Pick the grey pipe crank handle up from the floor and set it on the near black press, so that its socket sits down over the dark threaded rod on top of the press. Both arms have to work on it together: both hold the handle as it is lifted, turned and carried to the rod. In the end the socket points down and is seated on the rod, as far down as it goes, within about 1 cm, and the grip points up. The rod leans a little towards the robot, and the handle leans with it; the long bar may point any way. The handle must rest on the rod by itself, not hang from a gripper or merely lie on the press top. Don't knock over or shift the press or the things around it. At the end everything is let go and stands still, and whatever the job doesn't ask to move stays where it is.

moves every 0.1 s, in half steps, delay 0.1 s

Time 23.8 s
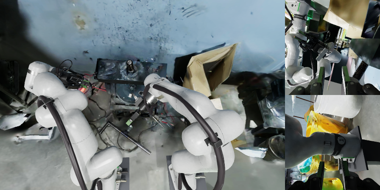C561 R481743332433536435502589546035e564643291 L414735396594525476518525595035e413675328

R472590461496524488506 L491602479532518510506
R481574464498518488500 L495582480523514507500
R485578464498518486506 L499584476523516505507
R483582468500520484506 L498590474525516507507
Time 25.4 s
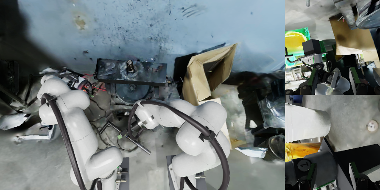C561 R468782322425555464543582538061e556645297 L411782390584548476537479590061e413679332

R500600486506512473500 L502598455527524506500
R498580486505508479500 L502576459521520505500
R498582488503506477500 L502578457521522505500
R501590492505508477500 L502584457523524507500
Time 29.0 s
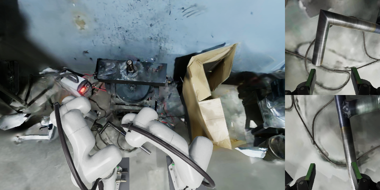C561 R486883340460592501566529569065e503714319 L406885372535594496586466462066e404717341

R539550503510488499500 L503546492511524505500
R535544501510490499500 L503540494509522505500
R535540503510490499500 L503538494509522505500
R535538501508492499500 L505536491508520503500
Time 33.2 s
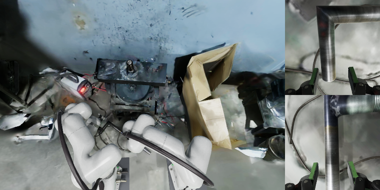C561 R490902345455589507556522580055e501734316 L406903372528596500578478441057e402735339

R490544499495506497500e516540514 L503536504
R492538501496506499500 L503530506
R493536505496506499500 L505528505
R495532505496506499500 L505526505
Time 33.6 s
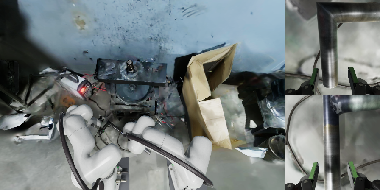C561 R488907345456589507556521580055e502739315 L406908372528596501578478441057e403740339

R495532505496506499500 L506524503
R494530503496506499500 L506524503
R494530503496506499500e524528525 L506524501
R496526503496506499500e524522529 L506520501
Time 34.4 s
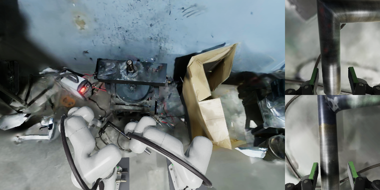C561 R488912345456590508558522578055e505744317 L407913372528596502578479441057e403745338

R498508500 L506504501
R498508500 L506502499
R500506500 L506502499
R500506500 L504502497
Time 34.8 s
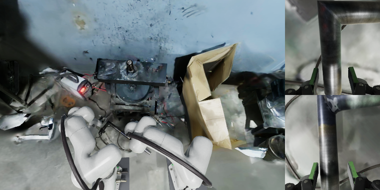C561 R488912345456590508558521578055e505744317 L407913372527596502578479441057e404745338

R500506500 L504502497
R500506500 L504502497
R500506500 L504502497
R498506500 L504502497
R498504502 L502502498
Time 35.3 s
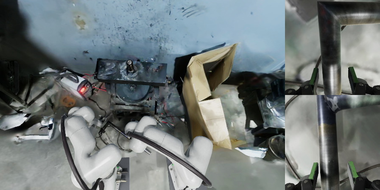C561 R488912345457590507558522578055e505744318 L407913373527596502578479442057e404745338

L499502496
L497502494
L495502495
R499502496 L495502495
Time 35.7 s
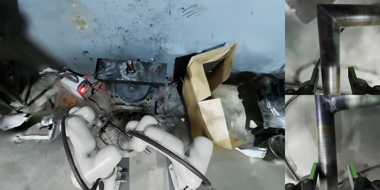C561 R488913346457590507559522578055e506745319 L408913373528596501579478442057e404745338

L495500495
L495500495
L495500495
L495500495
L495500495
L495500495
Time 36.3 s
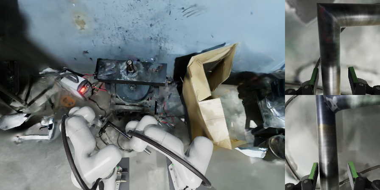C561 R487913345457590507558522578055e506745319 L408913373528596501579478442057e405746338

hold
hold
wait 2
R497500494500500500492 L502502500500500500491
R495502491500500500492 L502504500500500500491
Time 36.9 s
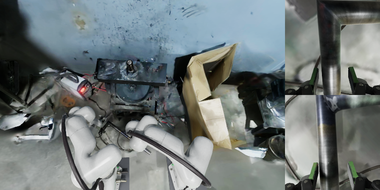C561 R487913345457590507558522578054e506745319 L407913372528596501578478442056e405746338

R495502491500500500460 L500504500500500500460
R495502495500500500460 L500504500500500500460
R497500496502500500460 L500504500500500500460
R500500502502500500465 L506504497500500498466
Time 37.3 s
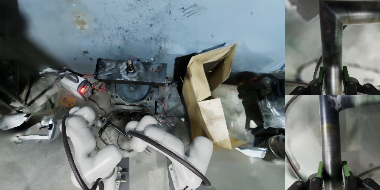C561 R487913344456590506558523578034e506745319 L407913373527596501578478442034e405746338

R503500504502500500467 L508504497500500498468
R503500504502500500467 L508504497500500498468
R503500504502500500467 L508504497500500498468
L508504497
L508504497
L508504497
L508504497
R502478502502496500490 L504482487500498498490
R502458500502494500490 L501462478500496498490
R499452496502488500490 L494456454500488498490
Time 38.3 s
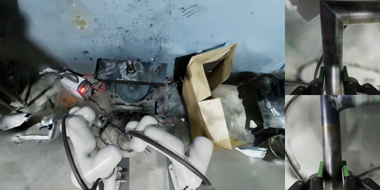C561 R487913344457590506558523578033e506745319 L407913373527596501578478442033e404746338

R499448490502482500490 L487450433500482500490
R492448487500478502490 L481450422502478500490
R486450486498476502490e491450509 L474452417502476500490
R482452488499476504490e493452509 L472452419504476499490
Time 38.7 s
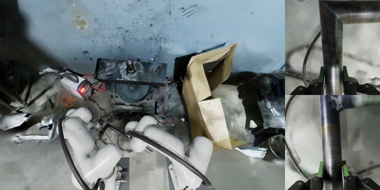C561 R488912342458591503551521583033e505744318 L406913363528596501583476449033e399745335

R481454491499478504490 L473452423504476501490
R481454491499478504490 L475450425504478501490
R480456489499478504490 L477452424504478501490
R478456489499478504490 L479452424505478503490
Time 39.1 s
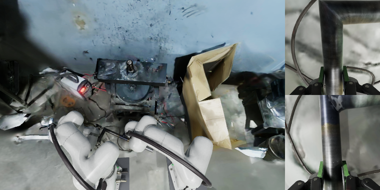C561 R487912340458591498540520589033e505743318 L403913350528596504589476461033e390744326

R478458489497478505490 L479454424505478503490
R481458493497484505490 L485456448505484503490
R483464494497486505490 L488464455506486503490
R483468496499488504490 L489470463506488503490
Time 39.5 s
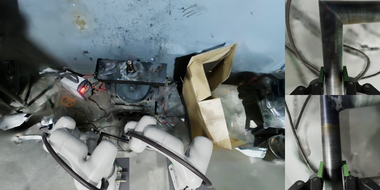C561 R486911338458591493530521593033e505743318 L401912339527596507593476471033e382744316

R483472496499488504490 L489472465505488503490
R484472498499490504490 L489474477505492505490
R482480501499494504490 L488480488505494505490
R482486503499496504490e503490510 L487486496505496505490
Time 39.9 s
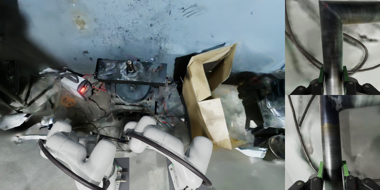C561 R486911337459591491525521595033e504743317 L401912333528596509594475477033e379746310

R482492503497496505490e506494511 L486490500505498505490
R480496505497496505490 L486492500505498507490
R480500503497496505490 L484496500505498507490
R478504503 L484500500505498507490
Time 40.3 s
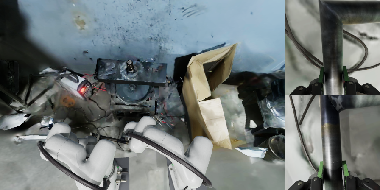C561 R486912337459591490522521595033e505744317 L401913331528596509594474478033e378747308

R478508503 L482504499505498507490
R478506503 L482504499503498508490
R476502503 L482504501503496508490
R476502503 L482504501503498508490
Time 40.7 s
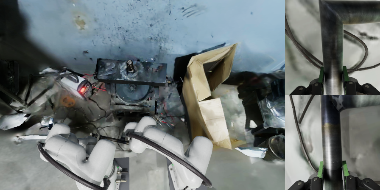C561 R486913337459591490521520596033e505745317 L401913331528595510594474478033e378747307

R476502503 L482504501503498508490
R476502503 L482504501503498508490
R476502503 L482504501503498508490
R476502503 L482504501503498508490
R476502503 L482504501503498508490
R476502503 L482504501503498508490
R488500502498500502523 L492500499501498504524
R500500500500500500523 L500498500500500500524
R500500500500500500523 L500498500500500500524
R502500500500500500516 L496496501500500500516
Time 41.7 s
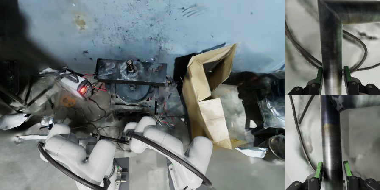C561 R486913337459591490521520596044e505745317 L402914331529595510594474478045e378747307

R500498498500500502508 L482468501500502502507
L469440498
R498496498501502504500 L463416495502514500500
R498494498501502506500 L462398491503524495500
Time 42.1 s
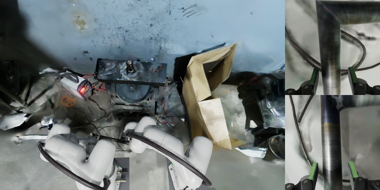C561 R486913337460591490520520596056e505745317 L402912331529595510594473477057e377746307

R498494498501502506500 L477404491507536493500
R497494496499502508500 L491416493509544491500
R497494494499502508500 L512432500509548491500
R497492494499502510500 L525446507509550491500
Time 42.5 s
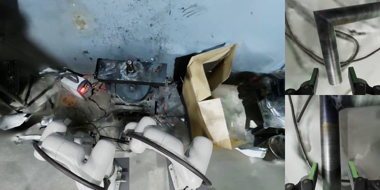C561 R487913338459591491520518596056e505745317 L400903333535593509588470462057e375737308

R499492494499502510500 L532456514509552491500
R501492494500504512500 L533462518509554491500
R501490494500504512500 L531466522509552493500
R503490494500504512500 L527468522511552492500
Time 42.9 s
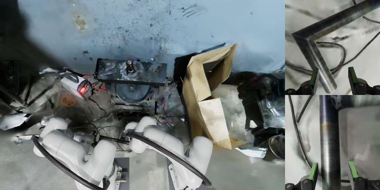C561 R487914338457590493520518596056e505745317 L407900336544590504574467441057e377733312

R503490494500502512500e495494495 L524472525511552492500
R501490494500502512500e493494491 L520476525513552492500
R501490494499502510500 L516480526513550492500
R501490490499500510500 L516484528513550492500
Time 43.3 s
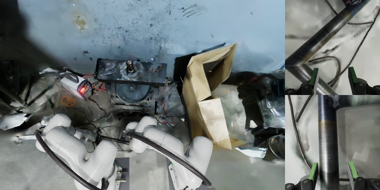C561 R488914338453588494521517596056e506746318 L414898339549587496554466423057e380732317

R498490488499500508500 L516486530513550492500
R498490488499500508500e487496478 L517490534513550492500
R499490490499500506500e484496474 L519494536513550492500
R498490488499500506500 L520498540515550490500
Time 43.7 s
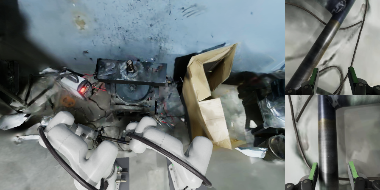C561 R488914339451587495520517596056e505746317 L420897343553584488532467411057e383732322

R496492486 L522504539515550490500
R496492486499502506500 L524508543516548488500
R497492490499504506500 L528514542516548488500
R497492490499502506500 L532518544518546487500
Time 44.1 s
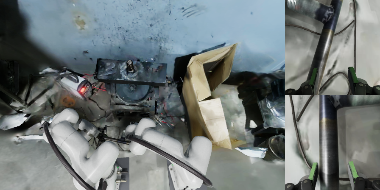C561 R488914338450587496520516597056e504747315 L425898346554581478506470405057e388734327

R497492490499502506500e489498481 L527536533517540490500
R497492492499500506500e489500481 L521546523515532490500
R499494490499500506500 L515552518513524492500
R498494488497502505500 L508548515511516494500e523548507
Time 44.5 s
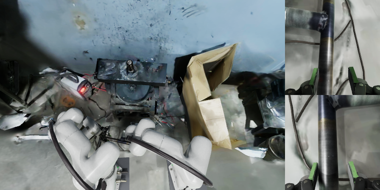C561 R488914339449586497520515597056e504747314 L430902348553580471486474404057e392739330

R498494488497502505500 L503542518510510497500e521540505
R497492490497502505500 L499534518508506499500
R497492492497502505500 L497526519508502499500
R495492493497502505500 L495520519506502499500
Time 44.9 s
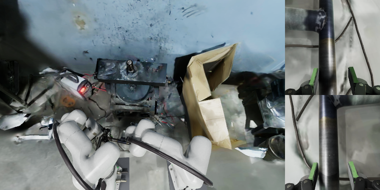C561 R488915338449586497519515597056e504748313 L432909347553579469481476405057e394746330

R495492491497502505500 L494518517506500499500
R495492491497502505500 L494516517506500499500
R495494491497502505500 L496516517506500499500
R497494490497502505500 L494510517506500499500e516506512
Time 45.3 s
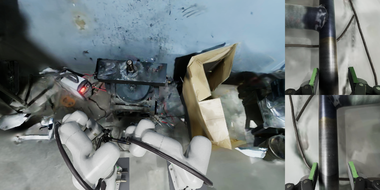C561 R488915338449586497519515597056e504748313 L433912347553579469480476405057e396749330

R497494490497502505500 L493506519506500499500e514500514
R495494491497502505500 L493500519506502501500
R495492491497502505500 L493498521506502501500
R495492491497502505500 L493496521506500499500
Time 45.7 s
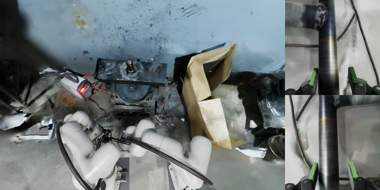C561 R488915338449586497519515597056e504748313 L433913346553579469480476405057e397750330

R495492491497502505500 L491494519506500499500
R495492491497502505500 L488494518506500499500
R495492493497502505500 L490494518506500499500
R499494492 L493494519506500499500
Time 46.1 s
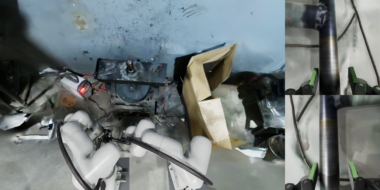C561 R488914338448585496519516597056e504748313 L433914347552579469480476405057e398750331

R501494494 L493494519506500499500
R501496496 L492494515
R499496496 L494494513
R499496496 L494494513
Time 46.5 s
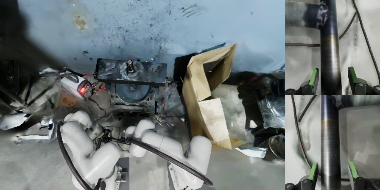C561 R488914337448585496519516597056e504748313 L433914347553579470480477405057e398750331

R499496496 L494494513
R499496496 L494494513
R499496496 L496494513
R500496498 L495494511
R500496498 L495494511
L495494509
L495494509
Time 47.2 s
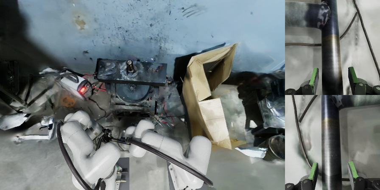C561 R488914337447585496520517597056e503748312 L432914348553579470480478405057e398750331

L495494507
L495494507
L495494507
L497494506
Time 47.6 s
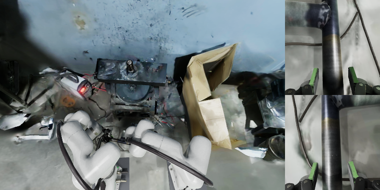C561 R488914337447585496520517597056e503748312 L432914348553579470480478405057e398750331

L497494505
R500496500500500500460 L497494505502500502460
R500496500500500500460 L497494505502500502460
R500496500500500500460 L497494505502500502460
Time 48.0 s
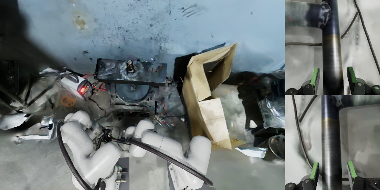C561 R488914337447585496520517596048e503748312 L432914348553580470480478405049e398750331

R498496500500500500460 L497494505502500502460
R498498502500500500466 L497494505502500500466
R499498504500500500467 L496494503502500500467
R499498504500500500467 L496494503502500500467
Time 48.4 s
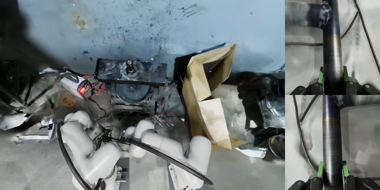C561 R488914337447585495520518596033e503748312 L432914349553580471480478405034e398750331

R499498504500500500467 L496494503
R499498504 L496494503
R499498504 L496494503
R499498504 L496494503
R499498504 L496494503
R499464504 L496460503
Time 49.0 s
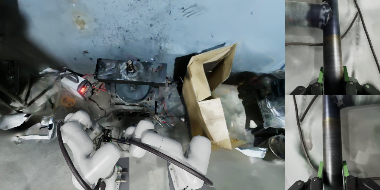C561 R488914337447585495520518596033e503747312 L432914349553579471480478404034e398750331

R501428504 L496428501
R500396502498500498490 L498396498498498500490
R504372499 L499372494
R505358495494500499490e473362492 L503360490492496497490
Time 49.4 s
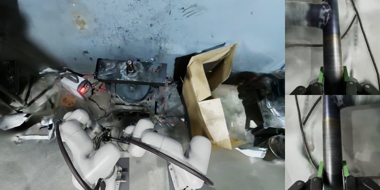C561 R487908337447585495520517596033e502742312 L432908349553580471479479404034e397745332

R509352491492498499490e478358485 L506356483490496497490
R512352486490498497490 L509356479489496495490
R514352484490498497490 L513356476487496496490
R514386484492500499490 L511388478489496495490
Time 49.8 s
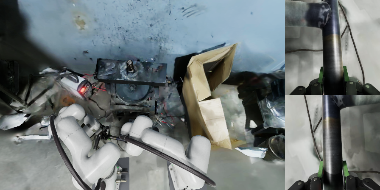C561 R487892338449585493519520596033e499727311 L432893349553579470480477405033e394730334

R512420486494500501490 L510418482491496495490
R509450489 L508446487492496497490
R509470493 L507464489494496497490
R507478495 L505472493494496497490
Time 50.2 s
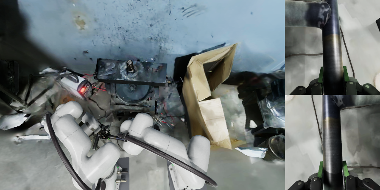C561 R488882336449586491519522596033e498717311 L433884347553578468479475405033e394721334

R504480499 L503474495495496497490
R504480499 L502474498495496497490
R502482502 L502474498495496497490
R502482502 L502474498495496497490
R506434499494500499490 L505432493492494497490
R510388497490498499490 L509390489487494496490
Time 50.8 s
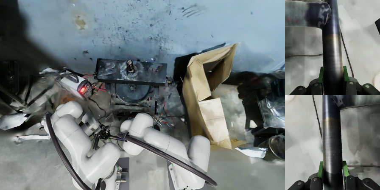C561 R489882336449586490519522596033e499715311 L433883347553578468480475405033e394719334

R513346494486498498490 L512350484483494494490
R515320492484500498490 L514326484481494495490
R513356490488502500490 L512358486485496496490
R514354486488502498490 L514356482483496496490
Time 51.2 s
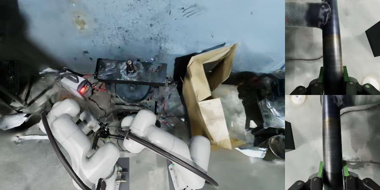C561 R490866336450585483517528594033e501702310 L434869346556575465482469407033e394709332

R518350483486500498490 L517356477481496497490
R522336487483498496490e587344488 L523344475479494495490
R525324490481498497490 L523330479479494495490
R523316493482498499490 L524320481477496497490
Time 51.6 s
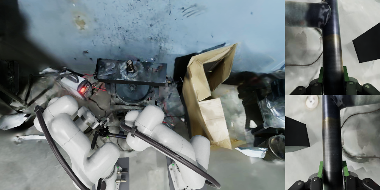C561 R492848335452584476516536592033e509684309 L436852343557571459483462409033e397694329

R517360494488500500490 L516360488484496498490
R517362494488500502490 L518360487484498500490
R520358495486500500490 L520356487482496501490
R522342499484498500490 L524342486478496499490
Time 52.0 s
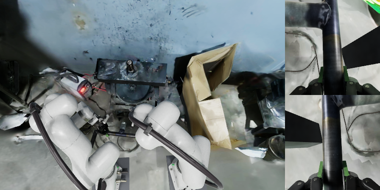C561 R495828334453582468516543589033e521667306 L439833341559567455483455412033e402679324

R523326503482500503490 L523326491478496499490
R521318503480500505490 L523316491476496501490
R512362500487502506490 L515358492482498503490
R512364502487502508490 L515358492482498503490
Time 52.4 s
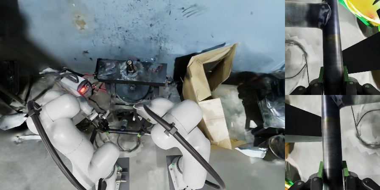C561 R499807334456580459515552584033e539653302 L443813340561561449484447417033e409667318

R515360504485500506490 L517354492480498503490
R520342511481500507490 L522338495476496503490
R521328519481500507490 L525324503474496504490
R524322525479500509490 L525316509474496504490
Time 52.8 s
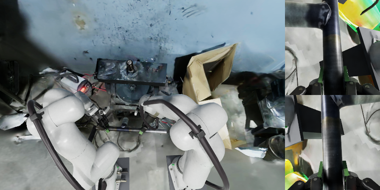C561 R502789334456575451514559579033e556646297 L446796339561557444486439422033e418658311

R514364524487502508490 L518360510482498504490
R514364530487502508490 L516360516482498504490
R515358536485500506490 L519356520480498503490
R521338546480500505490e548496471 L524338527476496501490
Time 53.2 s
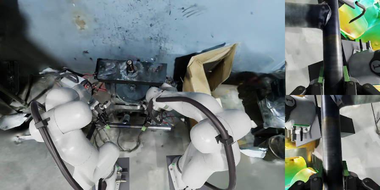C561 R506771334454569444512567573033e573643292 L449776338561552440488432428033e427650304

R524326557480500505490e533498479 L528326539474494502490
R515364552486500504490 L519366536482496501490
R516364554488498502490 L519366536482496501490
R518358556484498502490 L522360539478496499490
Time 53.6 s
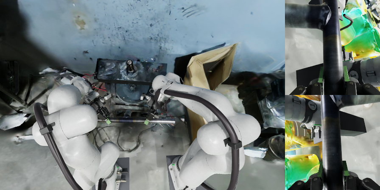C561 R510753339453562437510575566033e578642290 L453757341562546437490424435033e433647299

R521340564480498503490 L525342547473492498490
R523332578478502505490 L528330559473490496490
R515372566486502504490 L519370552479492497490
R512374571487502506490 L518372554479492497490
